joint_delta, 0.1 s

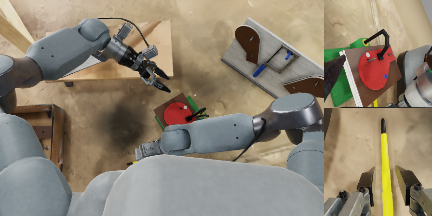R joints -16 77 -90 87 34 -34 -12, 122 107 28, -21 34 -92, 94 32 -9, 28. L joints 6 -50 66 -62 -68 22 71, 374 43 243, -35 -85 -40, -65 -9 76, 100. Camera 103 41 1190, 20 2 -98, 11 -99 0

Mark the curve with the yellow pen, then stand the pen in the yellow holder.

R490508495475495516500501 L500500500500500500500501
